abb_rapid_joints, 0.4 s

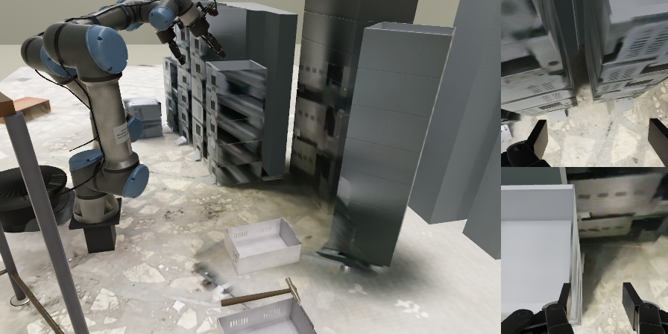R joints -32 -84 -87 -71 60 43, 510 63 643, 64 8 -77, 12 -99 0, 48. L joints -46 -53 -112 -84 71 41, 374 307 565, 49 1 -87, -2 -100 -2, 88. Camera 244 -1444 910, 23 86 -45, 97 -24 3
T_ROB_R: MoveAbsJ [-31.9,-83.8,-87.0,-71.3,60.0,42.6], vmax, fine, tool0;
T_ROB_R: g_MoveTo 48.1;
T_ROB_L: MoveAbsJ [-45.7,-52.7,-111.5,-83.5,70.5,40.8], vmax, fine, tool0;
T_ROB_L: g_MoveTo 87.6;

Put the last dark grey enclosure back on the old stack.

T_ROB_R: MoveAbsJ [-28.8,-76.3,-91.9,-75.5,58.7,45.8], vmax, fine, tool0;
T_ROB_R: g_MoveTo 47.8;
